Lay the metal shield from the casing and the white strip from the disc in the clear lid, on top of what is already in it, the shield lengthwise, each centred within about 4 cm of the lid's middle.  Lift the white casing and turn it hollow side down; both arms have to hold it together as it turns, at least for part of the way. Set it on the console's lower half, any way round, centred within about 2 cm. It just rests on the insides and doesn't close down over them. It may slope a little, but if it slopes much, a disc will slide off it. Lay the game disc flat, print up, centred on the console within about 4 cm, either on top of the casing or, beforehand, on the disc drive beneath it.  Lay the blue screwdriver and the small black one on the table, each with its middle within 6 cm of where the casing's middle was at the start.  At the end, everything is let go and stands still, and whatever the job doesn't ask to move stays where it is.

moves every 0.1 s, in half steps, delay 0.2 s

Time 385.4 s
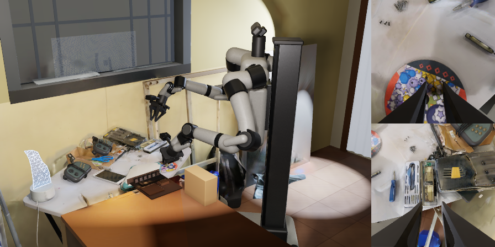C520 R457682760464582455421499562029e561650788 L479712692465581547585506553023e563654623

L545534490496498489500e508490487
L535534491498500486500e501490489
L531534490496502487500
L531532490496500489500
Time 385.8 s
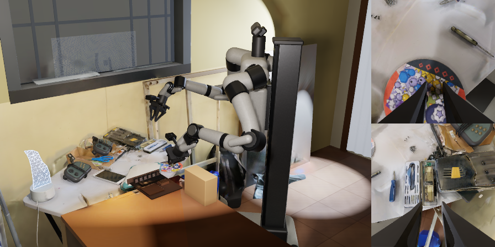C520 R457682760464582455421499562029e561650788 L482712692465581547584506553023e567653621

L531532490496500489500
L531532490496500489500
L531532490496500489500
L529532491496500489500
L522522491496500489500
L515512493496500489500
L507492496496500489500
L497472499498500492500
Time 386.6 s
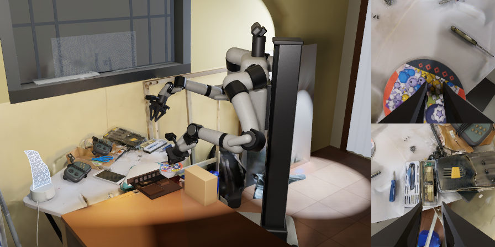C520 R457682760464582455421499562029e561650788 L483712692467582547585504553023e566653621

L504462492515494489510
L512460484530486482510e528494483
L525482471537478476505e548502487
L535492479542478474500
